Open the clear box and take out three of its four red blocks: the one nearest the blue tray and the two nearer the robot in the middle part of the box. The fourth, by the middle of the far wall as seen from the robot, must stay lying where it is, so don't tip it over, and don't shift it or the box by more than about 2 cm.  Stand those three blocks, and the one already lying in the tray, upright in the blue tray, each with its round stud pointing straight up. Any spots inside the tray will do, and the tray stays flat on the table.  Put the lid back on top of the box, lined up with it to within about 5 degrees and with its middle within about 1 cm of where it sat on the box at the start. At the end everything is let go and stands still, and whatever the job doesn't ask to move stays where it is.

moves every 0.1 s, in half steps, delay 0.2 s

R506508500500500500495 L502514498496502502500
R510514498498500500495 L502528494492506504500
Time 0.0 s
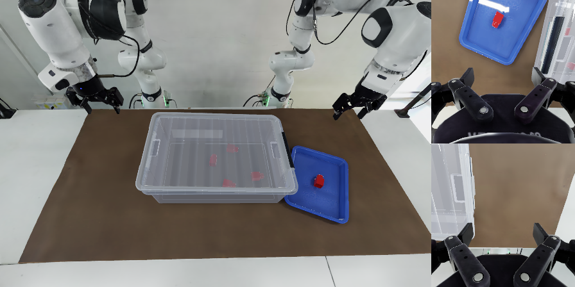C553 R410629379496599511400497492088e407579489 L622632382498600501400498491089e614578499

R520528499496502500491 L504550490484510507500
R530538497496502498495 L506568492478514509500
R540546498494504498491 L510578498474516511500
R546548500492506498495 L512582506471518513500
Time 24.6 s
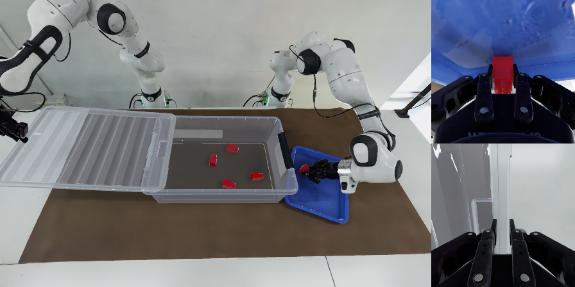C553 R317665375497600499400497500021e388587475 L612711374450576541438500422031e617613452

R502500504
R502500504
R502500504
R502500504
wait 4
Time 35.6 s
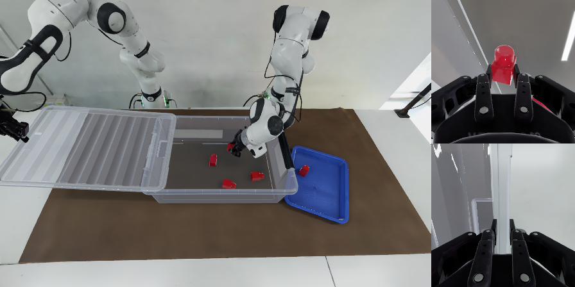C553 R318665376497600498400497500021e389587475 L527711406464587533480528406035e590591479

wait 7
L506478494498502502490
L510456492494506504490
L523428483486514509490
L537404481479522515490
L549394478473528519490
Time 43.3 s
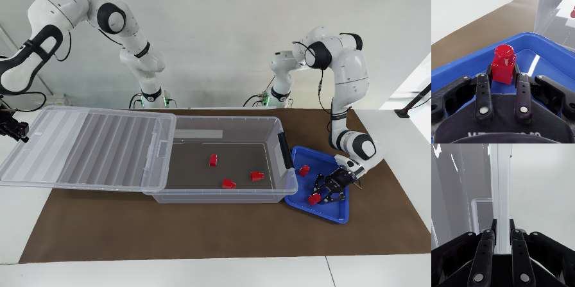C553 R318665375497600499400497500020e389587475 L615710338424542450445500584035e625608457

L502500502500500500516
L512480510502500498500
L519460517
L511418526508496496500
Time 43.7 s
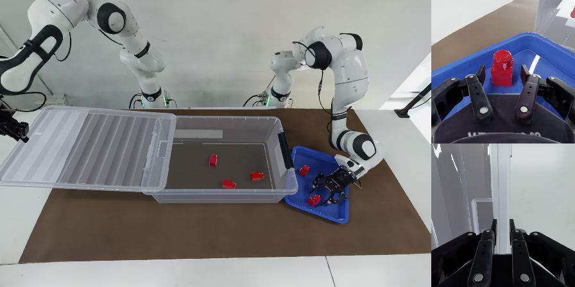C553 R318665375497600499400497500020e389587475 L615710338424542450445500584058e625607457

L499382536514494493500
L470358547524490491500
L448348554529484487500
L426352563531482485500
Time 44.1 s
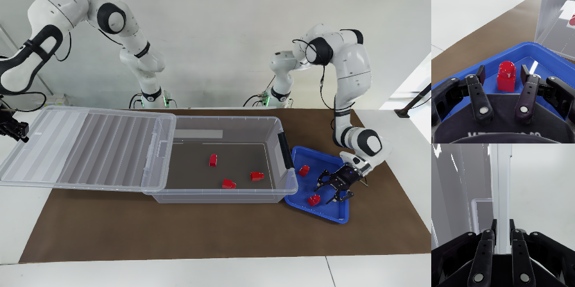C553 R318665375497600499400497500020e389587475 L617698338425544450444499583058e624602462

L413362571531480485500
L409382577529480485500
L411398579527480485500
L417424577525480487500
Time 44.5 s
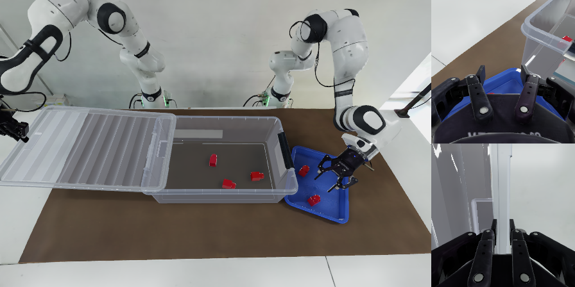C553 R318665375497600499400497500020e389587475 L605675341432554450437494578058e617589477

L421442571522482489500
L423462565520482491500
L424474559518482491500
L420486555518482489500
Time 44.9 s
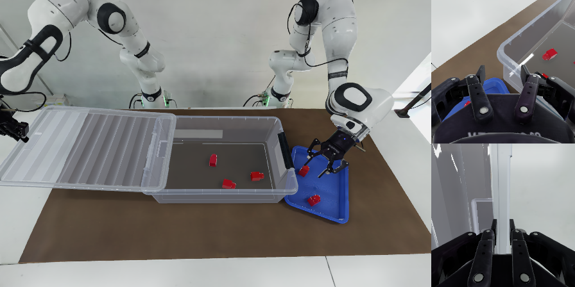C553 R318665375497600499400497500020e389587475 L592663348439562451431490572058e612582489

L416492553518482489500
L416500553516482489500
L416504551514482491500
L420512551514480491500
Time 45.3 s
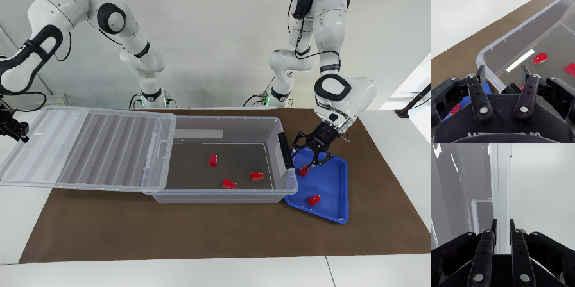C553 R318665375497600499400497500020e389587475 L578661352446569452426487566058e609580495

L422516551514480489500
L422520551512480488500
L424522551510482490500
L424526551510482490505
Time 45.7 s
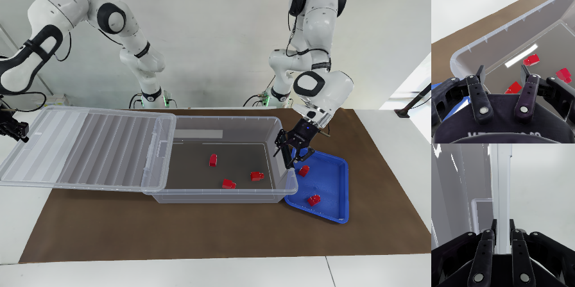C553 R318665375497600499400497500020e389587475 L564664356453575453420487559058e607579497

L428530549510480490505
L428532545510480490505
L428536541508480490500
L427540535506480490500
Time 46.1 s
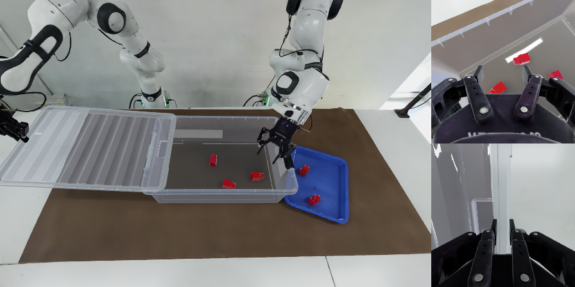C553 R318665375497600499400497500020e389587475 L552668362459579454416487552064e604579497

L425546529506480490500
L421548521506480490500
L419550517506480492500
L424544511504482492500
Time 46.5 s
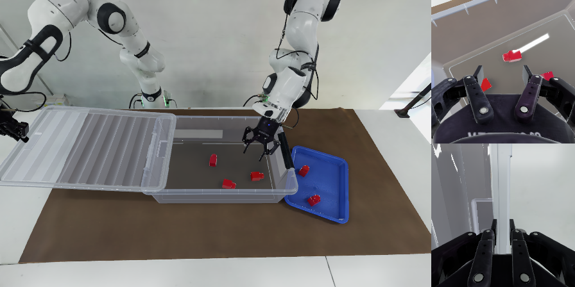C553 R318665375497600499400497500020e389587475 L540674367468584456411489544064e601580496

L430536503502484494500
L442528498502486496500
L462518493500490498500
L472514495500492496500
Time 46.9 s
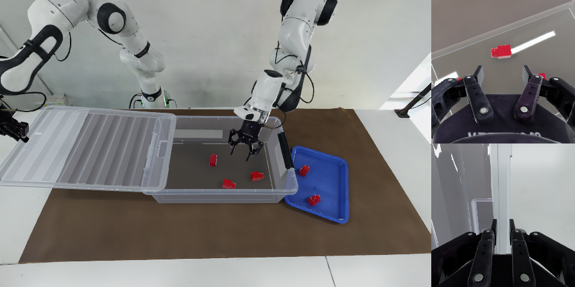C553 R318665375497600499400497500020e389587475 L529681370474586457408491537064e597582492

L478512497500492496500
L478510499500492496500
L478510501500492496500
L480510501500492496500
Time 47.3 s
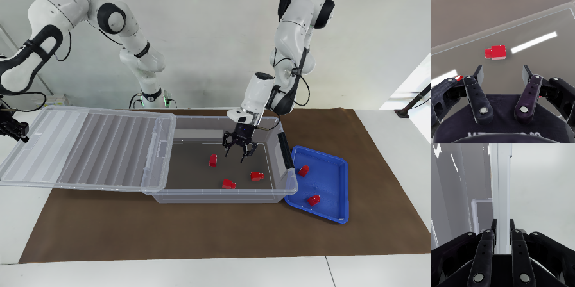C553 R318665375497600499400497500020e389587475 L526684370476587457407491535064e595584490

L482510501500492496500
L482510501500492496500
L482508501500494496500
L488504500498494496500
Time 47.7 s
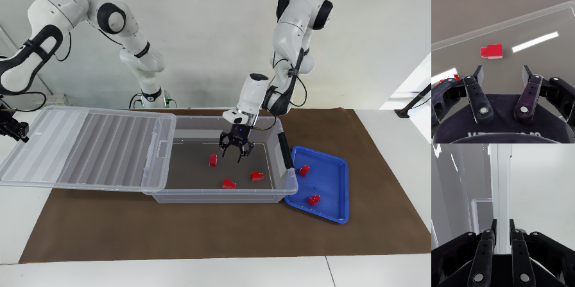C553 R318665375497600499400497500020e389587475 L523685370478587457406492533064e593584489

L492502498498496496500
L496498498
hold
hold
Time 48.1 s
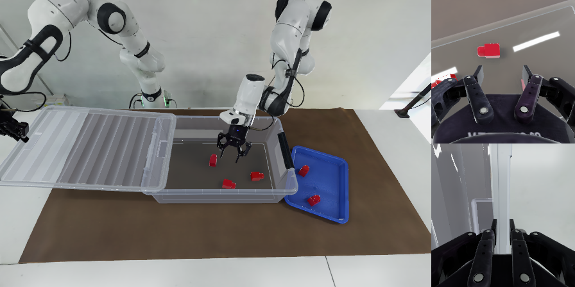C553 R318665375497600499400497500020e389587475 L521686371478588457406493532064e592585488

hold
hold
hold
hold
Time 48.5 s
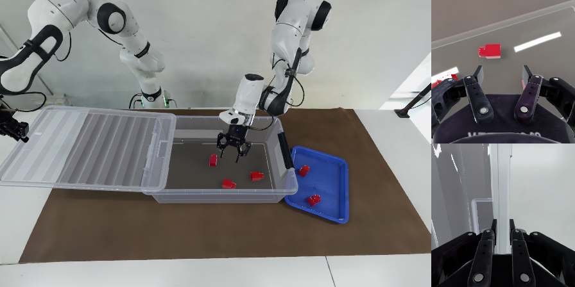C553 R318665376497600499400497500020e389587475 L521686370480588456405494531064e592585488

hold
hold
hold
hold
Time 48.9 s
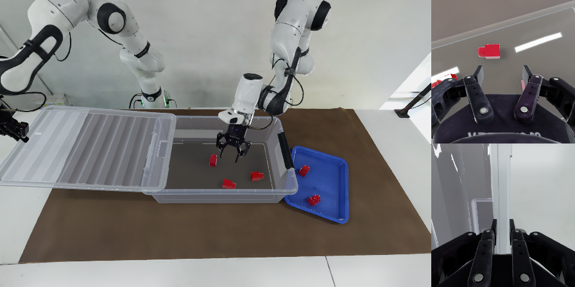C553 R318665376497600499400497500020e389587475 L521686370480588456405494531064e592585488

hold
L492512504500498500500
L482522507502494498500
L465540515504490496500
L451552518504488494500
L441562522504488494500
L437566524504486492500
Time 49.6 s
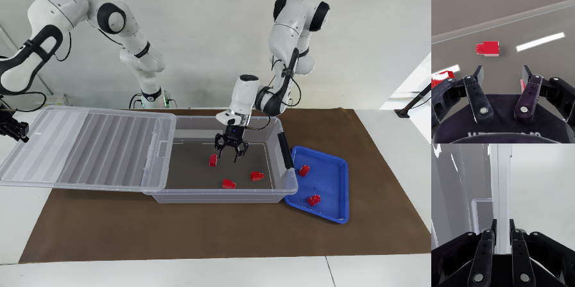C553 R318665376497600499400497500020e389587475 L518690373484589456404495526064e589586487

L441568522504486492500
L447564518504486492500
L461552529502490496500
L473540535502494498500
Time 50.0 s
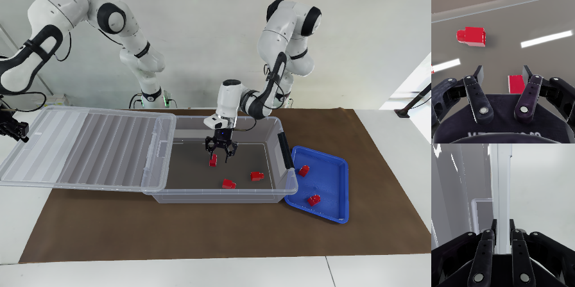C553 R318665376497600499400497500020e389587475 L509700377491590458402499519064e582590485

L485528539500496498500
L495514532
L501516526
L505520520
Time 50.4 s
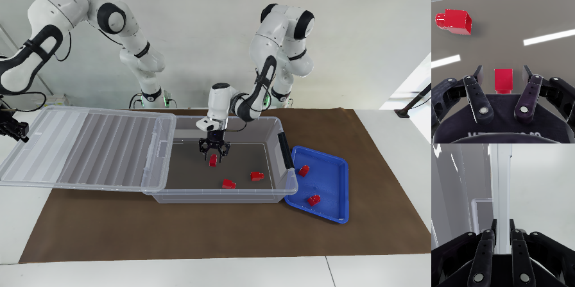C553 R318665376497600499400497500020e389587475 L504706382493590458401500517064e578593485

L507526516
L507528514
L503528514
L501526514
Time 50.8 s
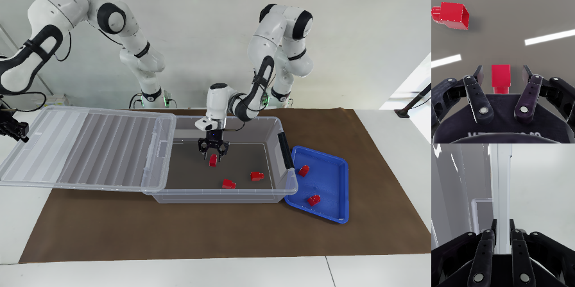C553 R318665376497600499400497500020e389587475 L504708383495591458401502516064e577593485

L499524514
L499520514502500504500
L502514512
L502508510
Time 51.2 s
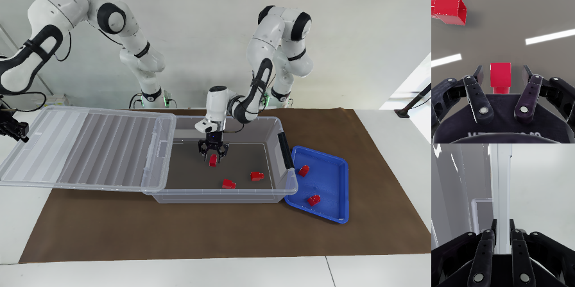C553 R318665376497600499400497500020e389587475 L504712383495591458401502516064e575594484

L502504510
L500504510
L502504510
L504502508
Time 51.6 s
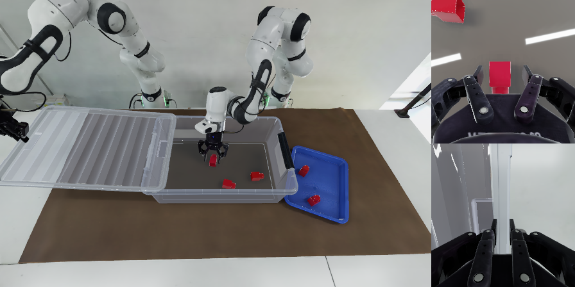C553 R318665376497600499400497500020e389587475 L504713384494591458401501516064e575595484

L504500506500500502460
L504498504500500500460
L502496504500498500460
L502494504500498500460
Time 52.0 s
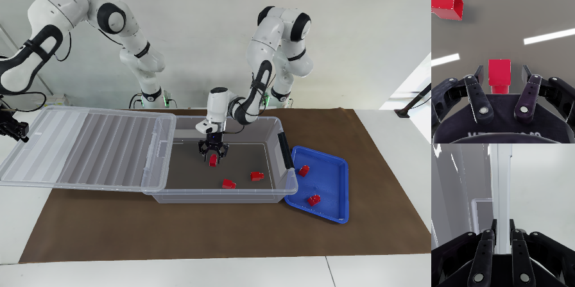C553 R318665376497600499400497500020e389587475 L504714384493591458401500516046e575595484

L500494504500500500469
L500494504500500500469
L502496504500500500469
L502498502
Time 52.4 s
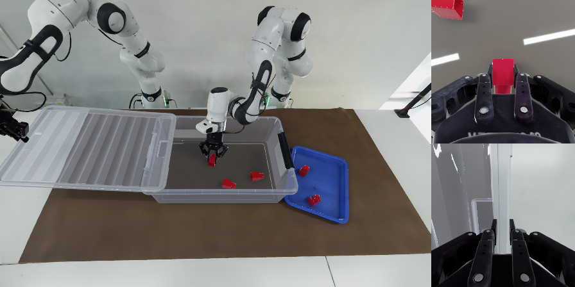C553 R318665376497600499400497500020e389587475 L504713384493590458401500516031e575594484

hold
hold
hold
hold
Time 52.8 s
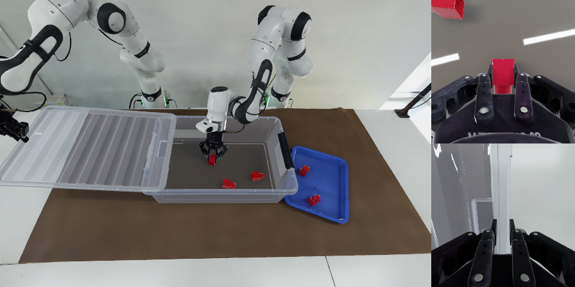C553 R318665376497600499400497500020e389587475 L504713385493590458401500516031e576594485

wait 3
L508478498502498502490
L516456497502494506490
L540430490503484516490
L567414486503478524490
L589412483505472530490
L599416484507472534490
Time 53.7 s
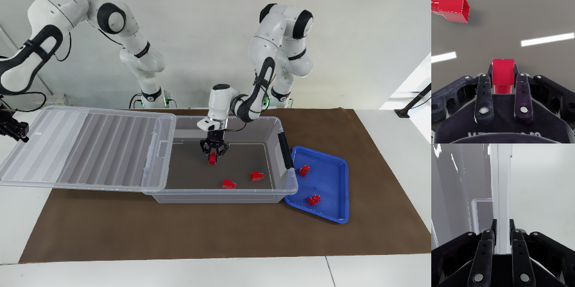C553 R318665376497600499400497500020e389587475 L507706383490590458401493508031e580591486

L597424488507472536490
L590430489507474536490
L584432491507474536490
L582432489507476534490
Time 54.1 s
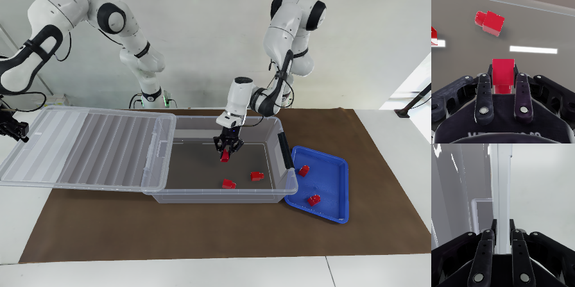C553 R318665376497600499400497500020e389587475 L521694379482589459404475489031e590585491

L581432487507476534490
L581430485507476534490
L583430485509476532490
L583430485511476532490
